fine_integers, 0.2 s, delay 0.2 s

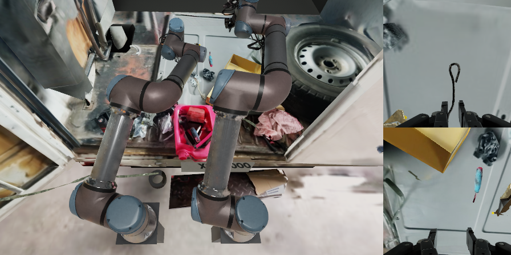R 938 -247 253, 53 0 -85, 0 100 0, 44. L 949 67 40, 34 1 -94, -2 100 0, 17. Camera -118 11 930, 53 -2 -85, -1 -100 2
93815,-24728,25326,12,25837,-10,4430,94938,6713,4035,-308,27908,85,1736

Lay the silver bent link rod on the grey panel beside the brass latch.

93814,-24745,25335,16,25831,-12,4437,94948,6289,3758,-198,27956,70,27
